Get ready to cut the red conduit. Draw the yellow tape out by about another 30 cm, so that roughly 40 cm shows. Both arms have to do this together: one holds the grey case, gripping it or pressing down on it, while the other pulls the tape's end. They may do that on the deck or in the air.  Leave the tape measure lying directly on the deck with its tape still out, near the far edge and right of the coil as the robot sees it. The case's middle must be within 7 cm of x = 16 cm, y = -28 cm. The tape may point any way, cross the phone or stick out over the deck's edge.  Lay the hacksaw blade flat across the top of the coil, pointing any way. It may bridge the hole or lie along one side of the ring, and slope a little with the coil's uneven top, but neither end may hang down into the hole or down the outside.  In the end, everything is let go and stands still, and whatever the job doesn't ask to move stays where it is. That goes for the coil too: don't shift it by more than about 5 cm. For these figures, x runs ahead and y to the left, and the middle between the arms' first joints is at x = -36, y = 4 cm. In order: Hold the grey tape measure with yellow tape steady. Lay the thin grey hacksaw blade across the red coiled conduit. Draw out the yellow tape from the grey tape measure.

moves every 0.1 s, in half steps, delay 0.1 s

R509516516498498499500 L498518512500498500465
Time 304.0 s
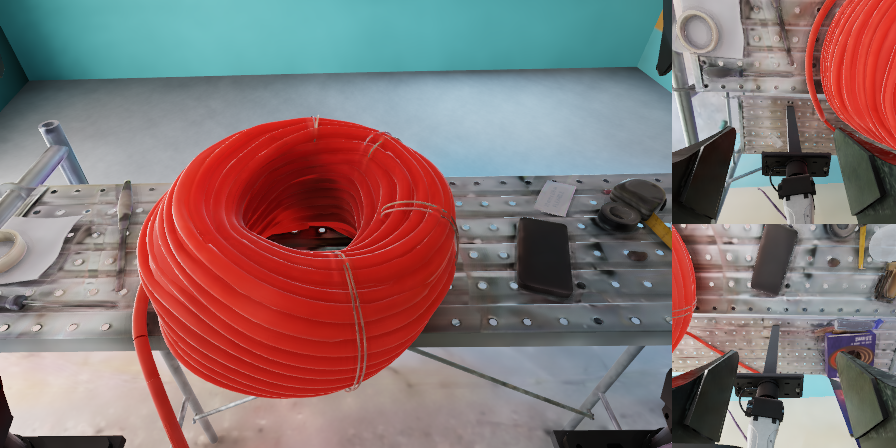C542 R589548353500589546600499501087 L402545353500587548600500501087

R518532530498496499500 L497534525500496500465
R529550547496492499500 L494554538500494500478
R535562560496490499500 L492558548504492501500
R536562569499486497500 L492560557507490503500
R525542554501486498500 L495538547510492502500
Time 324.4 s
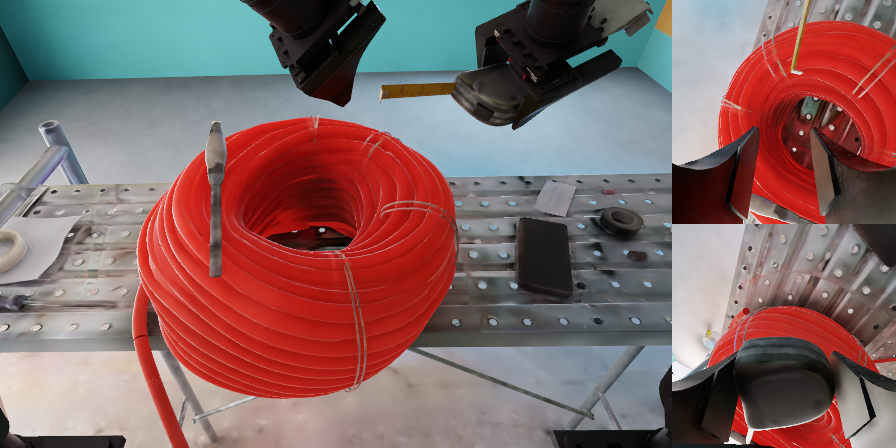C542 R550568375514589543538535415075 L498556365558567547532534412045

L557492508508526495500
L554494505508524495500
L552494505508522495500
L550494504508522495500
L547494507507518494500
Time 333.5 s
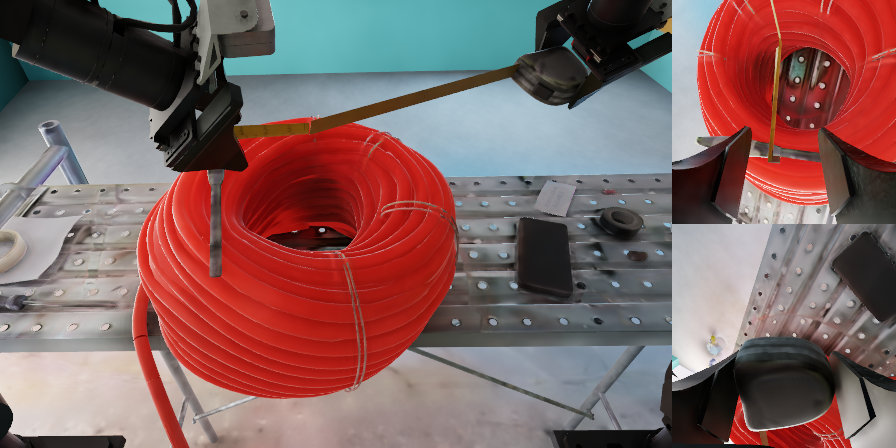C542 R572568387515588545538537415075 L471563347567562541519539410059

R492502493 L484460481
R493500495 L468436471499496502500
R494500498 L457416467498494499500
R496498499499500502490 L448418463496494499500
R497500501501502503490 L429442473490486498500
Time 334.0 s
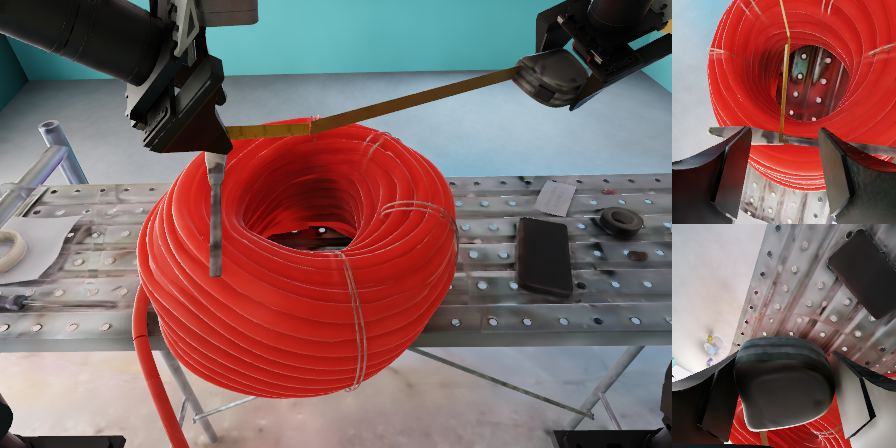C542 R572568386515589543538535415075 L468555345566562543520540411059

R501500503501506503490 L414468485484480498500
R500500504502506501490 L407482491479478499500
R500500504 L439486486482488497500
R505502510503514499490 L446480484484492496500
R509504516503522499490 L442480484483492494500
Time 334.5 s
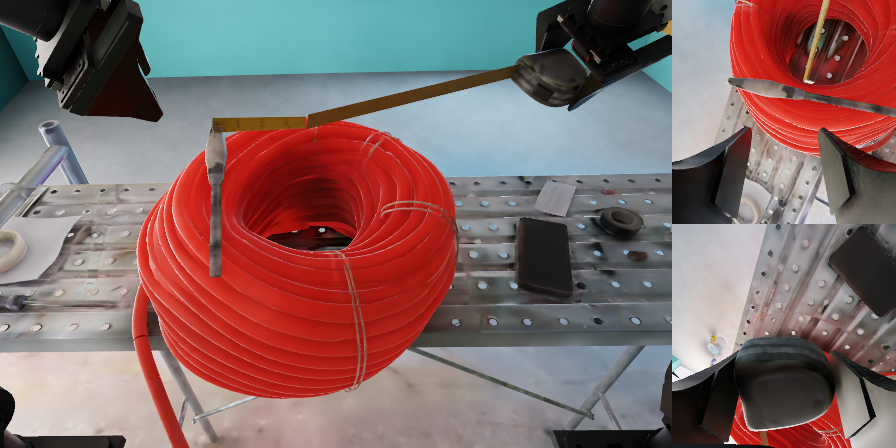C542 R572568386515589543535536414075 L452548346559564549535535413059

R510504519503528499490 L431478489483486494500
R515506523504536495490 L431480491481486493500
R521508523505546493490 L440486488479490492500
R525510524507552494490 L454492487481494493500
R527512525507558492490 L470494482484498492500
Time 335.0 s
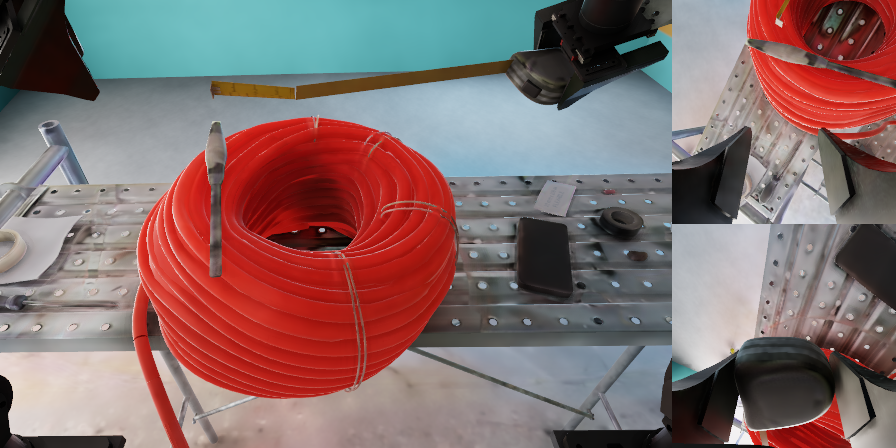C542 R572570391521589541517538409075 L434544349551566555550529418059

R529512524507560492490 L493496478488506493500
R529512524506560489490 L505496481490508492500
R530532533502548490490 L511496483492506493500
R533552538495538490490 L510496485494506493500
R532558535491526490490 L509496486494504493500
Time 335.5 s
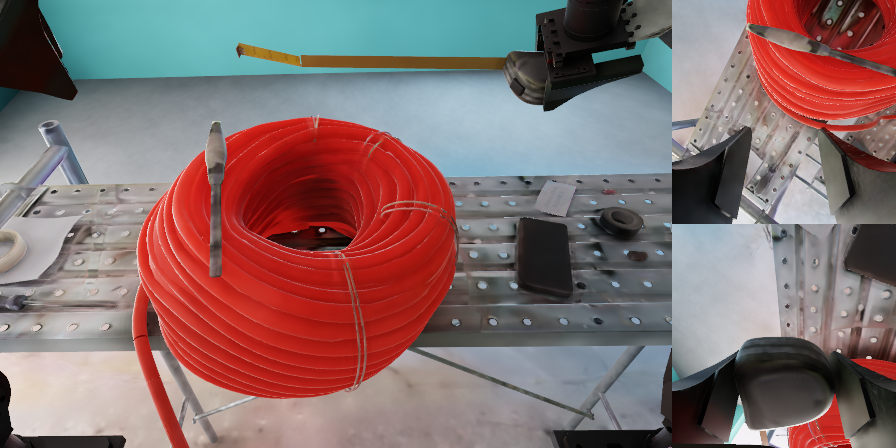C542 R574575397532589534490538408075 L433544348552568552550526417059

R527566530488518491490 L509496486494504493500
R523568524488514491490 L508496490495504496500
R523572524488512491490 L505498493
R525552520493510491490 L503500497
R525556520493508491490
